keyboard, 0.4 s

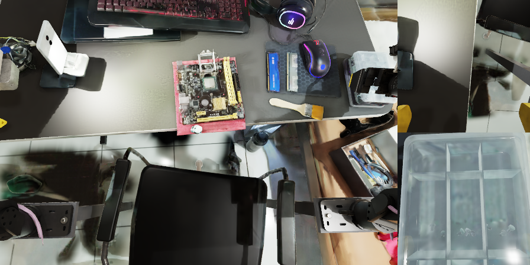R 492 520 304, 4 83 56, 100 0 -6, 92. L -366 359 173, 18 98 2, 17 -1 -99, 94. Camera 559, 1 96 28, 100 -1 0

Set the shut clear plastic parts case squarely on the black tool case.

R> f3 x5
